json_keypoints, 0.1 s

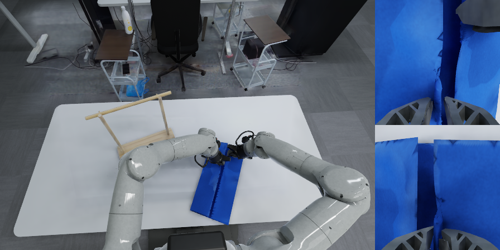R 421 -233 60, 17 39 -90, -35 -83 -43, 9. L 373 -177 62, -16 -40 -90, -34 -84 43, 9. Camera 102 16 1033, 47 -3 -88, -6 -100 0
{"right": {"points": [400.8, -280.3, 168.7, 425.9, -221.3, 66.3, 415.9, -245.3, 54.0]}, "left": {"points": [392.8, -128.8, 170.0, 368.4, -188.7, 67.9, 378.3, -164.5, 55.4]}}

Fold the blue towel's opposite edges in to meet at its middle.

{"right": {"points": [400.7, -279.2, 161.9, 423.9, -224.1, 57.4, 417.0, -240.8, 49.0]}, "left": {"points": [391.8, -129.7, 162.9, 369.3, -185.5, 58.6, 376.1, -168.7, 50.0]}}
